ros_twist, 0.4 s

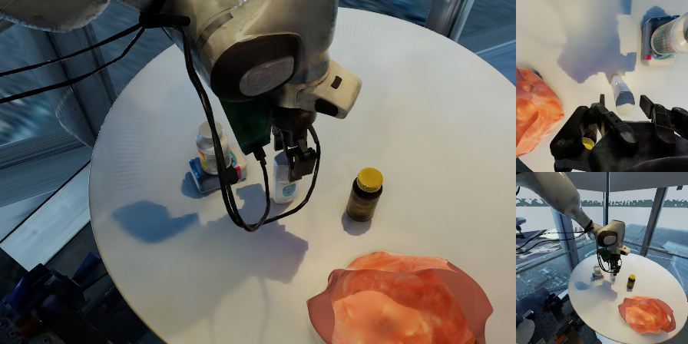R 574 -136 115, -1 -1 -100, 55 83 -1, 62. Camera 156 -390 776, 46 34 -82, 60 -80 0

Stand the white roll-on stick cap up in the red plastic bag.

twist: {linear: {x: 0.000, y: 0.001, z: -0.021}, angular: {x: 0.00, y: 0.00, z: 0.00}}
gripper: {position: 0.018}
